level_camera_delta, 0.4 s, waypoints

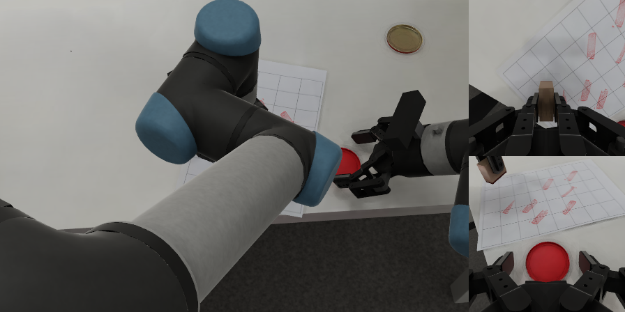R 183 886 493, -66 69 29, 44 4 90, 83. L -9 843 481, 0 100 -1, 79 1 62, 17. Camera 919, 0 87 49, 100 0 0

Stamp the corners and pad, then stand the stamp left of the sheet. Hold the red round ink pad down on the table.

R495497503466521443501 L458539496501500499488
